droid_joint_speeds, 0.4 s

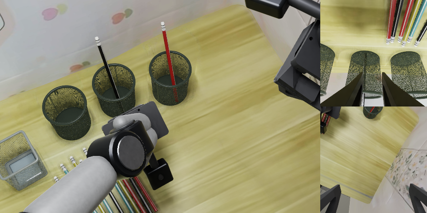R joints -105 54 -79 -105 106 71 12, 397 -150 412, 31 1 -95, 62 -76 20, 89. L joints -57 29 -78 -86 -65 -8 -55, 516 63 94, 47 8 -88, -18 98 -1, 24. Camera 189 111 872, 40 -14 -90, -33 -94 0

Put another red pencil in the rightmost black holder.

[0.00, 0.00, 0.00, 0.00, 0.00, 0.00, 0.00, 0.00, 0.09, -0.14, 0.22, 0.40, 0.43, -0.60, -0.04, 0.66]
